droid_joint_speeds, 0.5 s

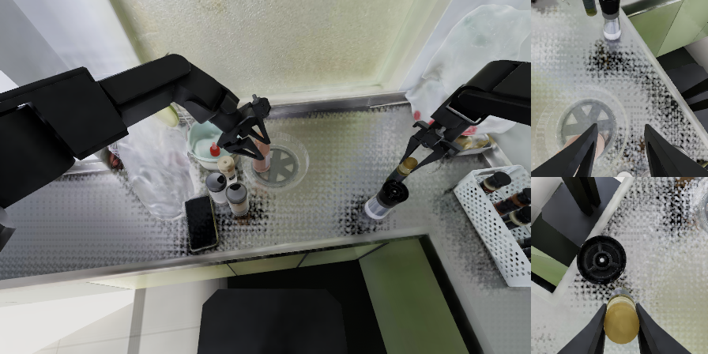R joints -68 46 96 -66 37 61 -58, 524 -320 158, -32 40 -86, 80 61 -1, 28. L joints 59 -25 -74 64 36 -68 -15, 543 33 198, -22 -67 -70, -95 31 0, 45. Torso joints 0. Base. Camera 218 25 639, 49 0 -87, 0 -100 0

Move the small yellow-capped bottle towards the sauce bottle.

[0.29, -0.07, -0.74, -0.04, -0.82, 0.55, 1.18, 1.00, 0.00, 0.00, 0.00, 0.00, 0.00, 0.00, 0.00, 0.56, 0.000, 0.000, 0.000, 0.002]
